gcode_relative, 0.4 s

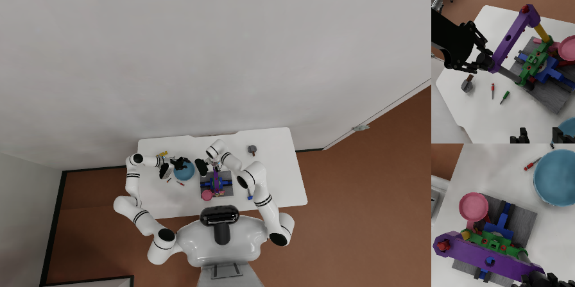R 359 -1 257, 0 1 -100, 93 38 0, 28. L 398 173 244, 7 -67 -74, -55 59 -59, 38. Camera 74 11 1396, 36 -2 -93, -10 -100 -1

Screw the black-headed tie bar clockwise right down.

T1 G91 G1 X0.0 Y0.0 Z0.0 A0.1 B0.4 C-15.7 S24.4
T2 G91 G1 X0.0 Y0.0 Z0.0 A0.0 B0.0 C0.0 S38.6
